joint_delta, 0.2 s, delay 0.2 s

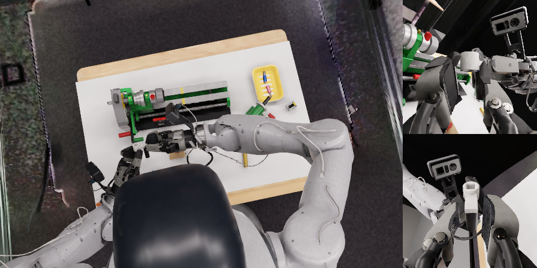R joints -25 -56 -20 -84 9 -39 -10, 322 77 205, 6 100 -3, 63 -6 -78, 24. L joints 76 -47 -15 -85 30 -21 65, 311 116 196, 78 -56 27, -57 -47 67, 17. Camera 155 -49 1361, 14 -3 -99, -20 -98 0

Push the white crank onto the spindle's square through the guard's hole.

R526535494489516493530501 L479539497520520473493483
